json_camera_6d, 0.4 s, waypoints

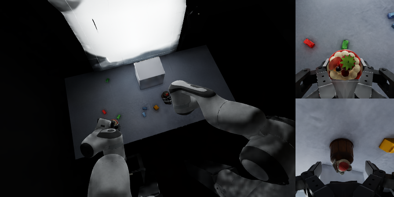R 143 -26 1004, -45 -11 88, -67 70 -26, 85. L -226 167 915, 10 -16 98, 97 24 -6, 53. Camera 1009, 0 -32 -95
{"right": {"position": [0.143, -0.026, 1.004], "rotation": [0.588, 0.711, 0.387, -0.669, 0.696, -0.261], "gripper": 0.085}, "left": {"position": [-0.226, 0.167, 0.915], "rotation": [0.225, -0.957, -0.182, 0.969, 0.239, -0.060], "gripper": 0.053}}

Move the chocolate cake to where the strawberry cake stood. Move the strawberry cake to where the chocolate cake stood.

{"right": {"position": [0.129, -0.029, 1.052], "rotation": [0.596, 0.710, 0.375, -0.677, 0.696, -0.239], "gripper": 0.081}, "left": {"position": [-0.223, 0.173, 0.914], "rotation": [0.226, -0.958, -0.177, 0.968, 0.241, -0.066], "gripper": 0.013}}
